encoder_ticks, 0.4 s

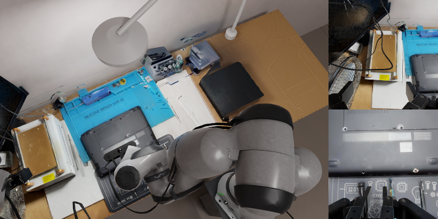R joints 46 3 7 -153 -37 160 87, 268 44 70, 25 -1 -97, 1 -100 2, 23. L joints 5 -63 6 -162 0 125 8, 344 357 369, 45 -2 -89, -1 -100 2, 88. Camera 63 -7 1201, 30 -15 -94, -45 -89 0
2575,2080,2123,304,1623,3873,3032,23,2105,1326,2116,199,2052,3473,2144,88

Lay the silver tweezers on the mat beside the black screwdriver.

2664,2202,2107,463,1336,3776,3377,22,2105,1326,2116,199,2052,3473,2144,88
